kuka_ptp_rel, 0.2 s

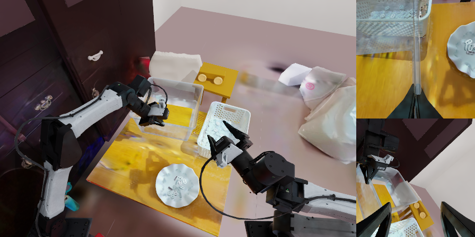R joints 68 52 38 19 37 -50, 215 -145 359, 86 51 7, 30 -62 72, 65. L joints -33 125 118 -59 35 65, 377 45 186, -2 -66 -75, -97 20 -15, 3. Camera -122 -9 812, 65 -2 -76, 1 -100 3

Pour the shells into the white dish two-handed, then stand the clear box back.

R: GRIP(64.6)
L: PTP_REL {A1 0.13, A2 0.24, A3 0.24, A4 -0.12, A5 0.04, A6 0.14}
L: GRIP(0.0)
